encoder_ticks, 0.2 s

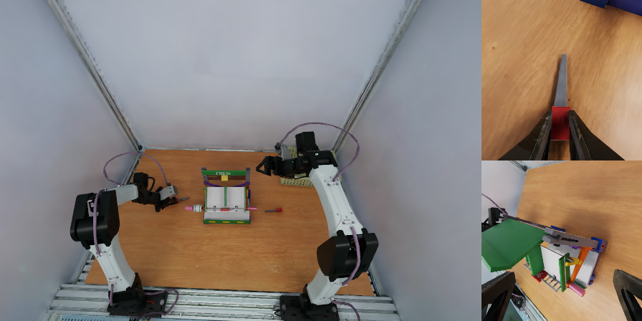R joints 7 102 105 -63 -39 7, 404 -149 281, 31 68 -67, 30 -73 -61, 92. L joints 11 117 67 -28 41 72, 402 274 14, 28 -60 -74, -91 -42 -1, 16. Camera -51 -64 895, 63 2 -77, 3 -100 0
2129,3203,3245,1328,1602,2123,92,2178,3379,2810,1735,2510,2870,16

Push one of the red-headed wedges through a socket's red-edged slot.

2109,3192,3293,1246,1699,2144,52,2178,3347,2829,1682,2509,2870,0
